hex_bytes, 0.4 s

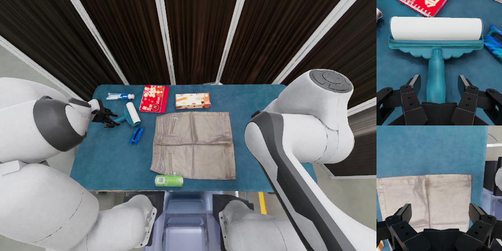R 249 533 159, -1 100 -3, -4 -3 -100, 85. L -452 792 356, 43 88 20, 46 -2 -89, 56. Camera 837, -1 93 37, 100 1 0

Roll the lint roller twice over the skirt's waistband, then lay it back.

8008008008008008000057FA7F78807F47FD7F9568
